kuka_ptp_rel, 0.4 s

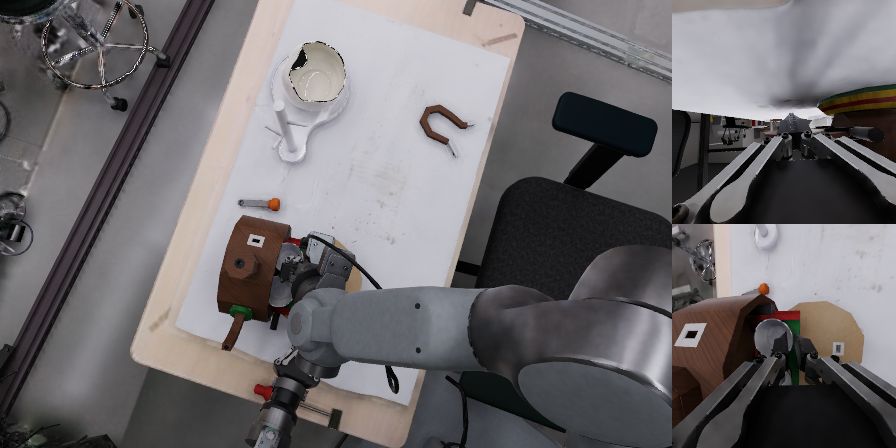R joints 76 68 -135 115 -133 26 21, 479 -242 136, 32 -13 -94, -88 -41 -24, 13. L joints -22 -68 105 -103 103 15 14, 383 -159 36, 24 -85 -47, 96 28 0, 0. Camera 399 -233 1037, 8 -11 -99, -78 -62 1

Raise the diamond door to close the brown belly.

R: PTP_REL {A1 4.18, A2 -0.23, A3 -0.06, A4 1.62, A5 0.53, A6 -0.65, A7 2.45}
R: GRIP(13.7)
